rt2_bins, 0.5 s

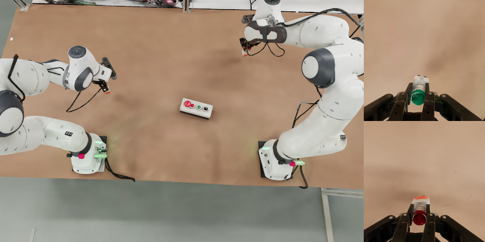R 610 -371 111, 2 0 -100, 19 -98 1, 27. L 322 445 105, 2 2 -100, -84 -55 -3, 27. Camera -169 1 1180, 28 0 -96, 4 -100 1

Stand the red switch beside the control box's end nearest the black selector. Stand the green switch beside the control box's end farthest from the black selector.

0 128 128 128 128 128 128 255 128 128 128 128 129 127 255
